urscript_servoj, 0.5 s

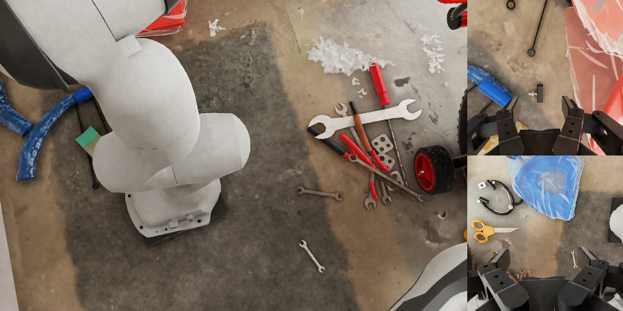R joints -1 -41 1 -154 0 112 45, 326 -211 320, -1 -2 -100, -100 0 1, 85. L joints 77 2 26 -153 -2 154 -79, -97 619 102, 0 0 -100, 65 76 0, 54. Camera 16 -5 1072, 10 23 -97, 92 -40 0
servoj([-0.0176, -0.7135, 0.0139, -2.6798, -0.0032, 1.9519, 0.7821]) # right
rq_move(0) # right
servoj([1.3448, 0.0387, 0.4486, -2.6638, -0.0371, 2.6963, -1.3868]) # left
rq_move(93) # left

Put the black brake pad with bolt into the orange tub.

servoj([1.3742, 0.1856, 0.3993, -2.6482, -0.2156, 2.8086, -1.2201]) # left
rq_move(172) # left
